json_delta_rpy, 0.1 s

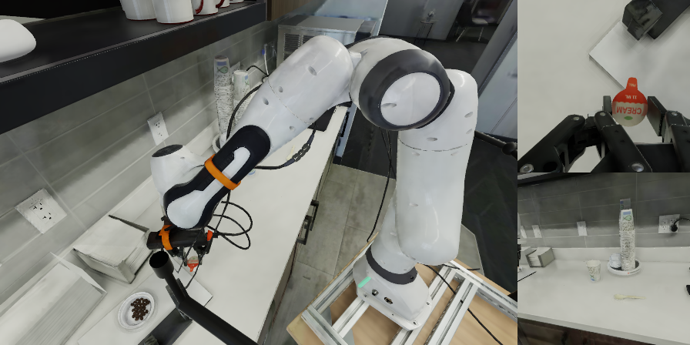R 351 434 108, -22 13 -97, 55 83 -2, 35. Camera -32 501 758, 57 -47 -67, -63 -78 0

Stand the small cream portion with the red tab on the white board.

{"arm": {"position": {"x": -2.2, "y": 5.8, "z": -12.1}}}
